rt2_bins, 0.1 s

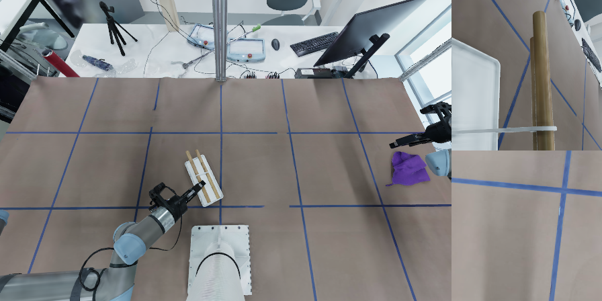R 437 -780 193, 2 7 -100, 11 -99 -7, 88. L 289 71 152, 64 -55 -54, 24 -52 82, 16. Camera 191 -19 814, 35 -2 -94, -2 -100 1

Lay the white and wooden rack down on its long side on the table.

0 128 128 128 128 128 128 0 133 149 135 141 134 125 255
